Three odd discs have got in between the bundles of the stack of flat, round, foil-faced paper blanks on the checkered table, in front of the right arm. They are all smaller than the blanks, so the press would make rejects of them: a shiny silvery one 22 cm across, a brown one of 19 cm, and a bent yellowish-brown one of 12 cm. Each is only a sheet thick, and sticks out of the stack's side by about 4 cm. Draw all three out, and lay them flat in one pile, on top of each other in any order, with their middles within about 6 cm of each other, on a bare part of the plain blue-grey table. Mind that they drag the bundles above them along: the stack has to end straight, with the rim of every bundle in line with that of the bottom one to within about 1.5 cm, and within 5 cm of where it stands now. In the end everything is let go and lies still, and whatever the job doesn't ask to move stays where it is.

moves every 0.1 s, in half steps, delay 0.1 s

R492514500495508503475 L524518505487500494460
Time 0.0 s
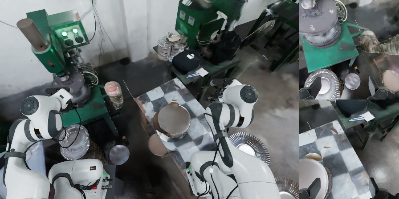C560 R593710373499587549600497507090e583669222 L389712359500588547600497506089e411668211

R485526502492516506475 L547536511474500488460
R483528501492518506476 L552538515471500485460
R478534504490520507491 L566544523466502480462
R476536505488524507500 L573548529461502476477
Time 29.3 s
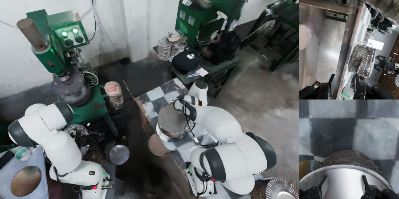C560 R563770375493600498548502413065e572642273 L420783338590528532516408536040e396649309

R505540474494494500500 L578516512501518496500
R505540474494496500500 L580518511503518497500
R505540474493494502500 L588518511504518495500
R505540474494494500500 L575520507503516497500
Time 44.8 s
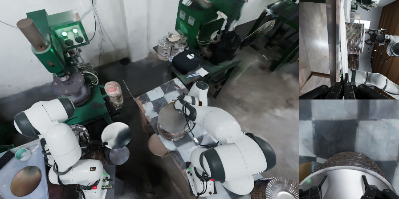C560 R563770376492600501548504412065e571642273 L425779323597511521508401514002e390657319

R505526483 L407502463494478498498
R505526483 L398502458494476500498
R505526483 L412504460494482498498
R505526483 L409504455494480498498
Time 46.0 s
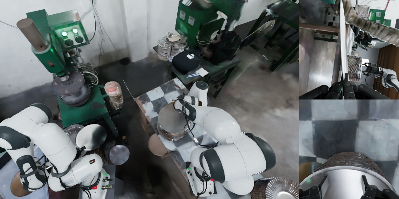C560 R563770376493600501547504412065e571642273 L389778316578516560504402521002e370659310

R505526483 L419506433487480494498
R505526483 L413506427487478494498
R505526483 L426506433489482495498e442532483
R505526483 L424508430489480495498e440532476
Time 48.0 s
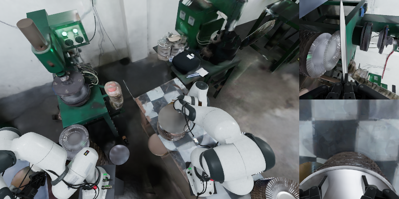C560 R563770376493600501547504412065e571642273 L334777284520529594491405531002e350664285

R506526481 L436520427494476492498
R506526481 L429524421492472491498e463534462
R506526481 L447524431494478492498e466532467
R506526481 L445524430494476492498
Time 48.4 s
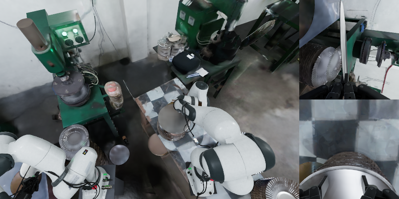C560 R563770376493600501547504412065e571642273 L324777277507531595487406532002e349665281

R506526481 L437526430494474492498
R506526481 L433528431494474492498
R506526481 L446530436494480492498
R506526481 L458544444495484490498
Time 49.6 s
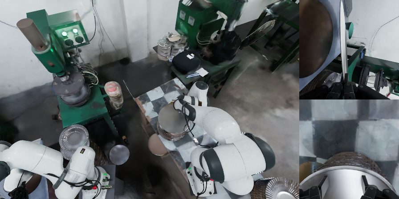C560 R563770376493600501547504412065e571642273 L306781265481533593480406529002e344670274

R506526481 L492546469494498492498
R506526481e489502503 L498542472496500491498
R506526481e489502503 L501536473496502491498
R506526481 L503534474496502491498
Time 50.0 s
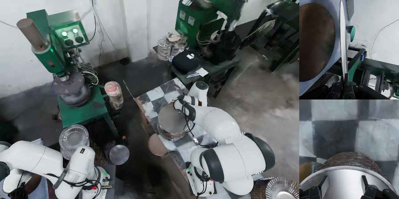C560 R563770376493600501547504412065e570643273 L304783264480533592479407529002e344671273

R506526481 L503534476496502491498
R506526481 L505534476496502491498
R506526481 L504532478498502493498
R506526481 L506524485499502496498
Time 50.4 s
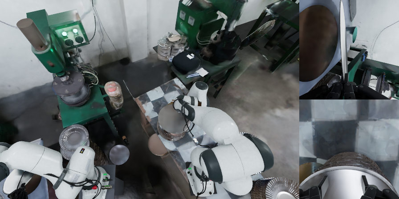C560 R563770376493600501546504412065e570643272 L304785262480535592478407530002e342672273

R506526481 L506514493
R506526481
R504526480 L501494502
R506526481 L503492505
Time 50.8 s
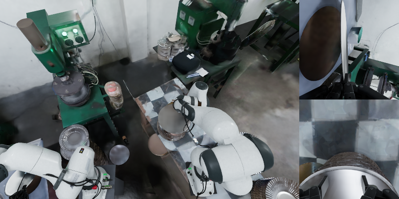C560 R563770376493600501546504412065e570643272 L304788260481535592476408531002e340675272

R506526481 L503492505
R506526481 L503492505
R506526481 L503494505
R504526480 L503494503
R504526480 L503496503
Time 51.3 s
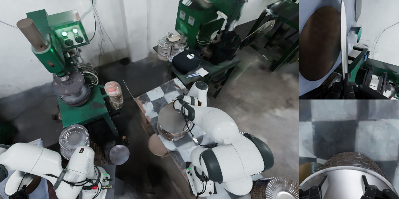C560 R563770376493600501546504412065e570643272 L304788260481535592476408530002e340675272

R506526481 L501496502
R506526481 L501496502
R504526480 L501496502
R506526481 L501496502
R506526481 L502496501
R506526481 L502496501
R504526480 L502496501
R506526481 L502496501
R506526481 L502496501
R506526481 L504496501
R504526480 L504496501
R506526481 L503498503
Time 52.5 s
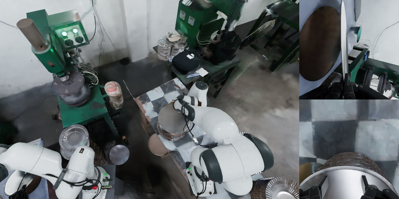C560 R563770376493600501546504412065e570643272 L304787260481535592477408530002e340675272

R504526480 L501498502
R504526480
R506526481
R506526481
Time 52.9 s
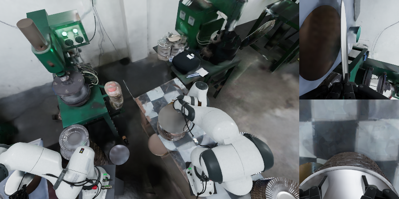C560 R563770376493600501546504412065e570643272 L304787261481535592477408530002e341675272

R504526480
R506526481
R503496488493494502469 L502502494499500498538
R501468496487490502469 L503502488498500499538
R501464498487490502469 L501502488498498499537
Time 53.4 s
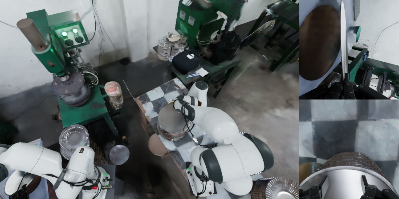C560 R563770376493600501546504411057e570643272 L305787261481535592477408530009e341675272

R500500500500500500500 L500500500500500500524
R500500500500500500515 L500500500500500500512
R506506502502500499515
R504506499501500498515
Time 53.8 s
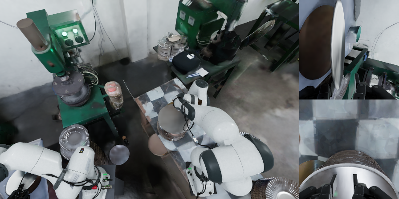C560 R562768376493600500547503412040e569643272 L305787260481535592476408530040e341674272

R504506499
R504506499
R504506499
R504490499502500499484 L501516498486502504500
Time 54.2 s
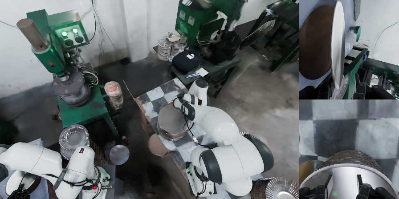C560 R562768376493600500547503412049e569643272 L305787260481535592476408530040e341674272

R504474499502500499484 L502534494473504507500
R505462504493506508485 L503542490461506512500
R506454508484510518500 L503542488454506514500
R506454514475516528500 L504534485452506515500
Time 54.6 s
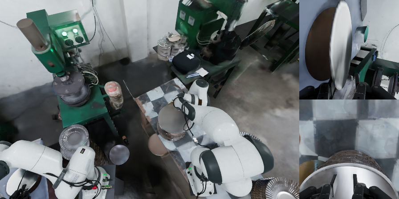C560 R562766376492600499546503411033e570643272 L305792259483546587481412543040e342673276

R506462523470518533500 L505526483451506517500
R504476530465518536500 L515512463467502513500
R500490535462518537500 L522500444483498510500e517480490
R497498539461518534500 L532488424494496507500e504488457
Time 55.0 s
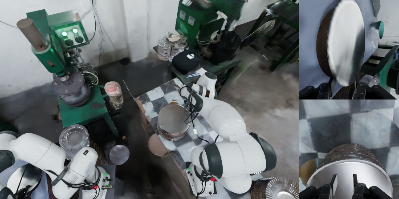C560 R564760377479597488537497407034e572642276 L308796256484563576488422562040e347668284

R497502541461518533500 L539480407498496506500
R494502536467516526500 L530476417500496506500
R494500536466516524500 L520454460506504502500
R495496532464518523500 L513434504509514496500
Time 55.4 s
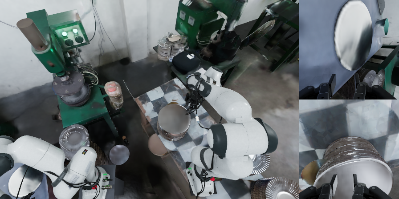C560 R564760380465591475530486406034e579641291 L316795246482565574488424564040e347667279

R496494528469516520500 L502434521509516496500
R499496531469516520500 L502450544509522492500e528472510
R501498532468516518500 L509468563508526488500e522482517
R500498529470516518500 L512480568509526484500
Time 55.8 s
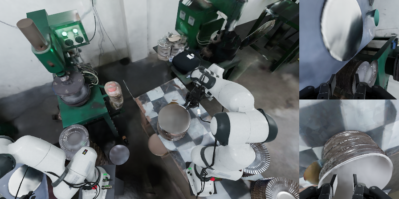C560 R564760383457584466524474406034e584643302 L320788250491561579494421561040e351663279

R501500532468516518500 L516486575507528481500
R501502532466516517500 L523490579506528479500
R502504530466516515500 L523490573504528480500
R503506532466516515500 L526488574500528479500
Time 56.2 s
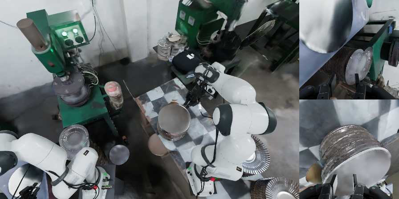C560 R564760385449576458519462409034e589646311 L325787262509558581498419558040e353662283

R503506532465518515500 L532486576498528479500
R504506530467516513500 L531484572498526479500e535478525
R503506532467518513500 L535482573495526480500e541472522
R503508532465518513500 L537480573493528481500
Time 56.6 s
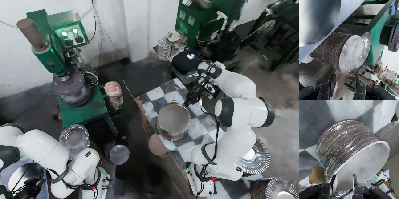C560 R563760388443567452513450414034e594650320 L331786273528556578500419559040e356661290

R504508530467516513500 L535482566492524483500
R506510531465516513500 L539482567490526485500
R505512533463518512500 L543482567486528483500
R506512531466516511500 L537484559485524485500
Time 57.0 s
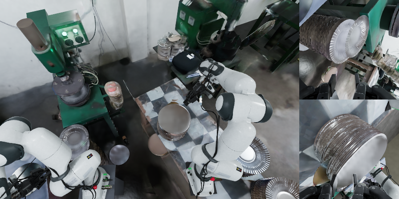C560 R563761390436557448509438422034e598655328 L339784284546555570504420560040e362657294

R505516533466516511500 L542482558485526487500e563462499
R503518532464518510500 L546480557482528489500e567458490
R504516530466516509500 L539478551484524491500
R504520530464516508500 L542474556485524494500
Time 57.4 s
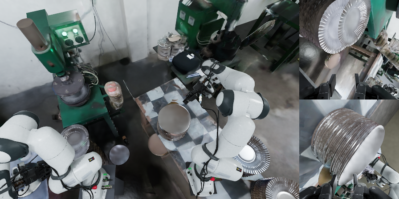C560 R563763394431547445505427432034e602662335 L348782293561555557509423564040e370654297

R505520533464518510500 L547474555483526493500
R506520531466516509500 L542476548485524494500
R505524533466518509500 L546476551485526496500
R505526533464518508500 L550476550482528499500e558458407
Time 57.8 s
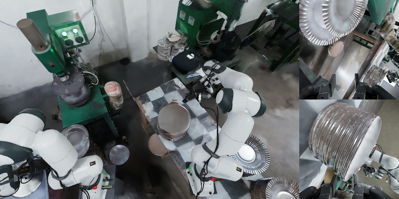C560 R562765397425537445501417444034e606669341 L357779301572555542518427566040e379648295

R504524530467516507500 L544476544484524499500e548462391
R503526532464516508500 L550472552487522502500
R503528534464516508500 L553468553489522503500
R503528532467516507500 L550468552490520505500
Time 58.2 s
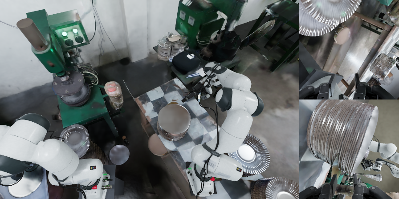C560 R561768400420527446499410457034e608676346 L367777306579557522530433568040e386644285

R503532534467516507500 L555466555491520508500e516496336
R502534536464518508500 L559468555493524510500e515504361
R500532535467516507500 L556470550493522510500
R502534538467516507500 L564470546492522514500
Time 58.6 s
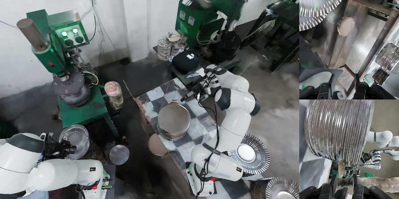C560 R560772404415518450497404471034e611683350 L377774312580559507542435564040e389642266

R501536540467518507500 L566474540491524516500
R500536542467518507500 L569474536491524518500
R504530530475512507500 L571474535493522519500
R507522519484506506500 L574476532494520521500
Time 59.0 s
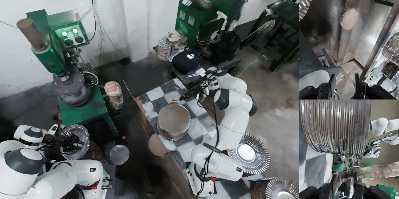C560 R558776410411510456496401485034e612690353 L390770317577564492556439556040e391644254

R510512509490502505500 L577476530496520522500
R508506507494502505500 L556480522497512518500
R509504505494502505500 L558480521497510518500
R507504504494502505500 L563480520499510518500
